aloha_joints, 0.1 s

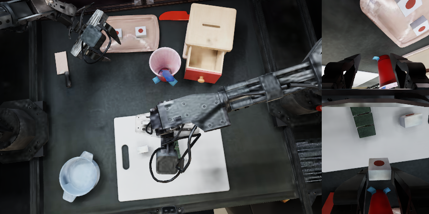R joints 7 20 -6 0 75 -75, -56 -21 127, 0 0 -100, 13 99 0, 35. L joints 49 11 27 -46 50 124, 220 121 85, -23 -53 -82, 72 -66 23, 59. Camera -111 -7 714, 19 -1 -98, -12 -99 -1
[0.859, 0.184, 0.469, -0.799, 0.871, 2.172, 0.97, 0.118, 0.345, -0.102, 0.007, 1.316, -1.314, 0.57]

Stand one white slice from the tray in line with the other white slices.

[0.957, 0.249, 0.456, -0.954, 0.890, 2.248, 0.98, 0.138, 0.437, -0.215, -0.001, 1.345, -1.327, 0.00]
